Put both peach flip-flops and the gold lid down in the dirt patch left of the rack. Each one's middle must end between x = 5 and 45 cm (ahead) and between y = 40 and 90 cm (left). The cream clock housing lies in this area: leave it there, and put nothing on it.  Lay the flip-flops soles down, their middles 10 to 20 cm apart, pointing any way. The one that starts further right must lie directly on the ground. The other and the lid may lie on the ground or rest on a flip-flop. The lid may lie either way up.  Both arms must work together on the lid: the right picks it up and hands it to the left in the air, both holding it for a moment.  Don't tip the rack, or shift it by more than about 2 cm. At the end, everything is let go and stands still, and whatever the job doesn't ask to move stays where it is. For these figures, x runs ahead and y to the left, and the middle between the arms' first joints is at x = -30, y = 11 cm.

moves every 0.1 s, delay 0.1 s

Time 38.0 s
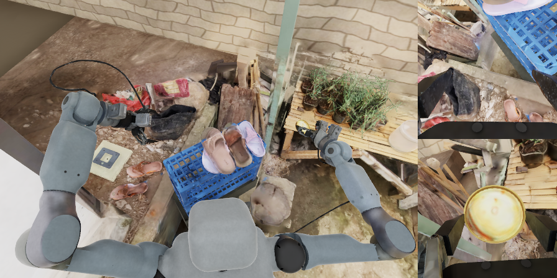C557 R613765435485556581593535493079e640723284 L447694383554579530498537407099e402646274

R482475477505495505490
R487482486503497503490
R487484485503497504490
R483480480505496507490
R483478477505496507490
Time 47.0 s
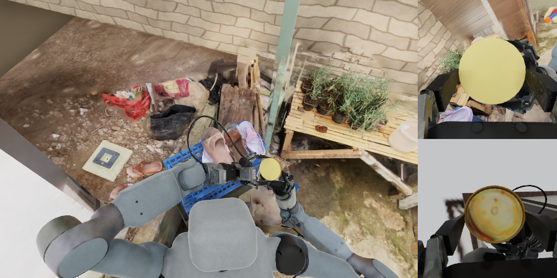C557 R546700345455414525422551536079e633746256 L548700343592533523504551414079e418638273

hold
hold
hold
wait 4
R500500500500500501524
R500500500500500501524
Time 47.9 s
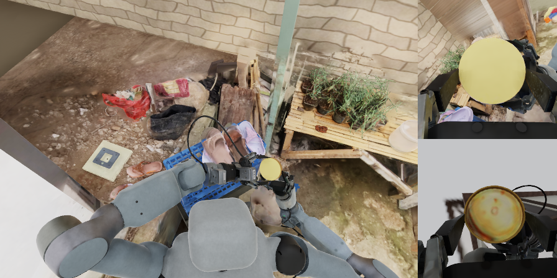C557 R546700345456414525422551536081e633746256 L548700342591533523503552415079e418638273

R500499500500500500520
R500499500500500500507
hold
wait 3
R503506498 L488495499499499500490
R506512496 L475492497
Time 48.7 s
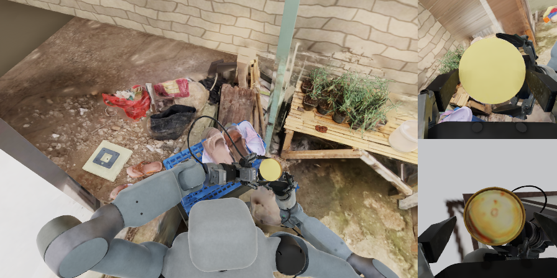C557 R546701344456414525422551536101e633747256 L547700342591534523503551414079e416640271

R508515497 L467490502499496500490
R507513498e492510488 L465492507498494500490
R505511499e492511489 L470492507498494499490
R505510498 L471494512497492499490
R505510497 L469495516496490499490
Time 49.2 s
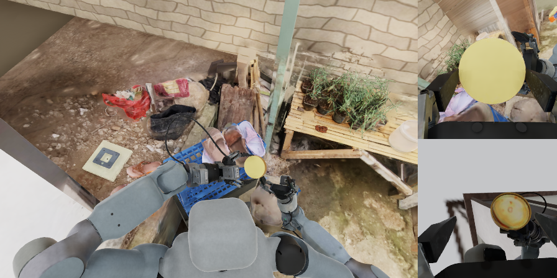C557 R548706343456414525422551536101e631749252 L533695343590533529510549413079e405645262

R506511498 L469494518496489498490
R506511498 L469494519495489498490
R506511498 L469495520495488499490
R506511498e494506492 L469494521495488499490
R505511498e494507492 L469493521496488498490
